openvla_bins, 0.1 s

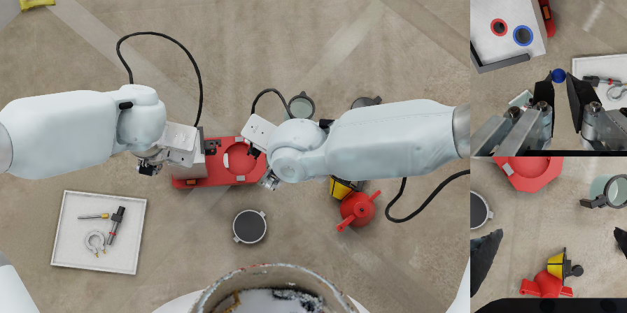R 95 -2 1282, -1 3 100, 50 -86 3, 95. L -153 16 1275, 0 25 97, -22 94 -25, 13. Camera 1435, 0 -25 -97

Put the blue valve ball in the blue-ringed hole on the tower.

126 131 129 128 127 126 255 131 125 129 129 130 129 0
